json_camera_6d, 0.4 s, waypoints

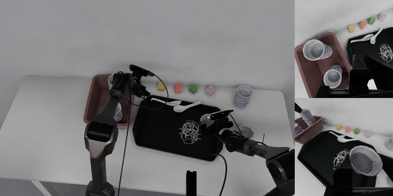R 274 105 1289, -27 -30 92, 95 -25 20, 75. L -35 -30 1312, 27 17 95, 85 42 -31, 26. Camera 1237, 0 -58 -81
{"right": {"position": [0.274, 0.105, 1.289], "rotation": [-0.166, -0.922, -0.349, 0.949, -0.245, 0.197], "gripper": 0.075}, "left": {"position": [-0.035, -0.030, 1.312], "rotation": [0.447, -0.894, 0.033, 0.854, 0.415, -0.313], "gripper": 0.026}}

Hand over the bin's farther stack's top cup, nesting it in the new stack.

{"right": {"position": [0.417, 0.124, 1.291], "rotation": [0.006, -0.960, -0.280, 1.000, 0.006, 0.003], "gripper": 0.065}, "left": {"position": [-0.159, -0.083, 1.355], "rotation": [0.079, -0.990, 0.118, 0.995, 0.073, -0.061], "gripper": 0.026}}
